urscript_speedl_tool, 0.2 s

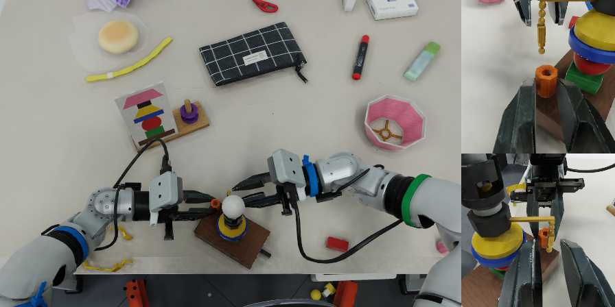R 16 575 203, -96 25 -14, -14 0 99, 21. L -35 609 196, 95 29 10, 11 -1 -99, 16. Camera 671, 0 90 44, 100 0 0

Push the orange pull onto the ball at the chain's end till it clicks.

speedl(in_tool([0.000, -0.002, 0.030, -0.02, -0.01, 0.00]), a=5) # right
rq_move(194) # right
speedl(in_tool([-0.017, 0.003, 0.019, 0.00, 0.00, 0.00]), a=5) # left
rq_move(255) # left
